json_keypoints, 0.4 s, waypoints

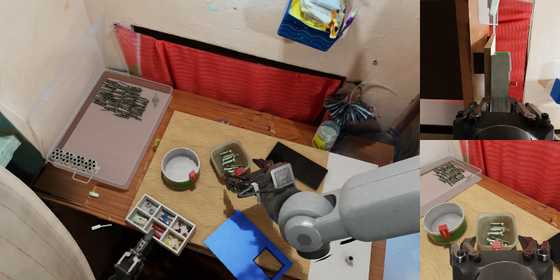R 468 -148 117, 72 12 -68, 16 -99 -1, 79. L 380 101 48, 68 -74 -1, 1 0 100, 30. Camera 123 27 896, 49 -14 -86, -27 -96 0
{"right": {"points": [381.3, -161.9, 199.1, 460.2, -98.7, 117.5, 475.6, -196.7, 116.9]}, "left": {"points": [298.7, 189.1, 48.6, 380.1, 100.8, 72.8, 379.8, 100.9, 23.1]}}

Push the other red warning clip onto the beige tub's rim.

{"right": {"points": [388.7, -149.2, 209.9, 453.9, -72.3, 127.9, 491.6, -164.4, 132.1]}, "left": {"points": [298.7, 189.2, 48.5, 380.0, 100.9, 58.0, 379.9, 100.9, 38.0]}}
